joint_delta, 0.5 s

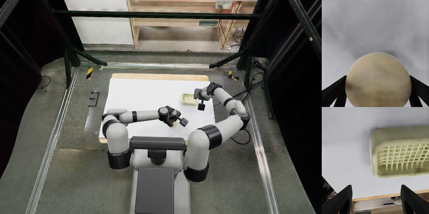R joints -58 46 -67 -74 -73 -39 -24, 521 -254 95, 35 6 -94, 8 99 10, 54. L joints -40 21 -77 -108 -38 45 -75, 338 -71 53, -4 -9 -100, -84 54 -2, 65. Camera -193 -22 1206, 49 3 -87, 4 -100 -1

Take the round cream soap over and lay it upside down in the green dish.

R538580509437621492656536 L653657752405722337581458
